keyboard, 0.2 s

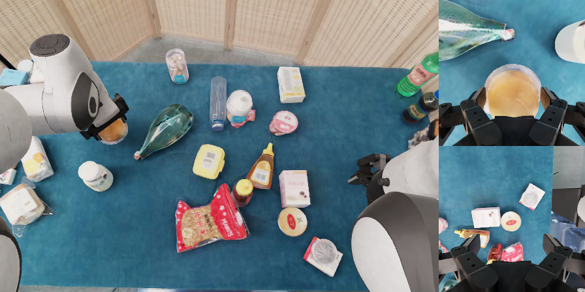R 258 517 91, -2 100 1, -6 1 -100, 85. L -294 743 352, 1 100 -3, -72 -2 -69, 73. Camera 829, 2 93 37, 100 -2 0

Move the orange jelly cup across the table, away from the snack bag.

L> d36 r3 s33 x40
